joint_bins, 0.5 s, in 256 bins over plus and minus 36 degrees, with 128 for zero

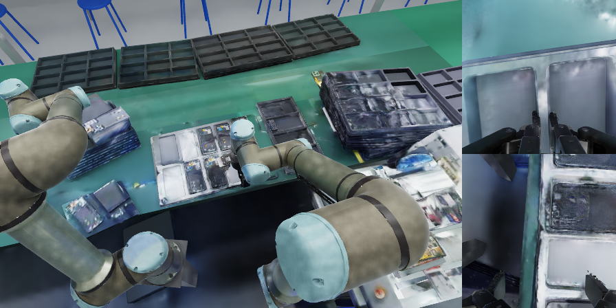R joints 111 -88 128 -130 -90 89, 339 2 75, 0 0 -100, 93 38 0, 87. L joints 126 -69 94 -116 -90 91, 411 738 131, 1 1 -100, 81 58 1, 11. Camera -115 10 976, 53 3 -85, 7 -100 0

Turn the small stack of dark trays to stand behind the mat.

128 128 128 128 128 128 254 129 140 109 135 128 158 0
